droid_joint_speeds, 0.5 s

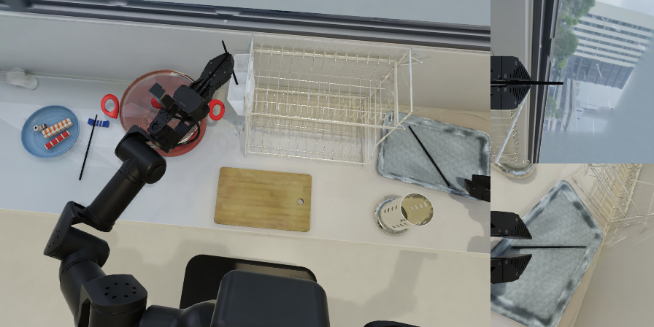R joints 36 -80 -27 -72 -50 14 55, 455 -604 108, 56 37 -74, 54 -84 -1, 24. L joints -26 46 -28 -104 59 -1 -2, 624 143 327, 83 -53 17, -55 -82 17, 6. Camera 147 35 1019, 29 4 -96, 13 -99 0

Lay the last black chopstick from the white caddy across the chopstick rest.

[0.00, 0.00, 0.00, 0.00, 0.00, 0.00, 0.00, 0.78, -0.25, 0.08, 0.23, -0.22, 0.28, 0.47, 0.15, 1.00]
